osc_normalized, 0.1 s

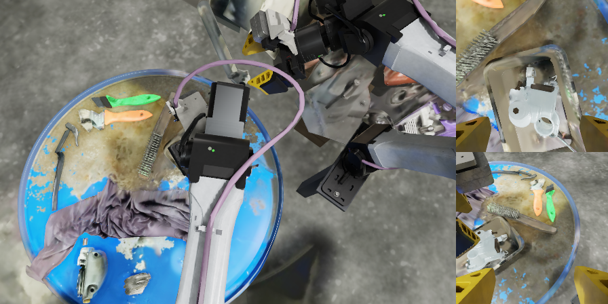R 293 -265 204, 60 62 -51, 71 -70 -1, 60. L 292 -108 129, 40 -14 -91, -35 -93 -1, 68. Camera 164 10 742, 12 -22 -97, -79 -61 4

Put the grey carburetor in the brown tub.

done
